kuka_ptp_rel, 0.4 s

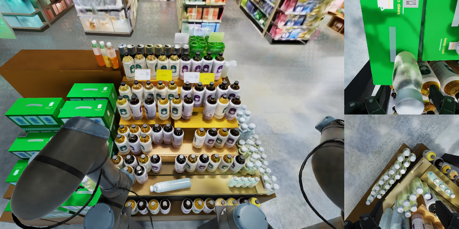R joints -141 -102 -99 -65 100 89, 292 -803 477, 15 7 -99, -64 77 -4, 87. L joints -16 -90 -142 -55 86 -16, 218 522 296, 1 -26 -96, 100 1 1, 78. Camera -76 28 1259, 64 -2 -77, -1 -100 2

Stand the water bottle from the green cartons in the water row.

R: GRIP(87.4)
L: PTP_REL {A1 0.02, A2 0.14, A3 -0.01, A4 -0.11, A5 -0.01, A6 -0.05}
L: GRIP(19.5)
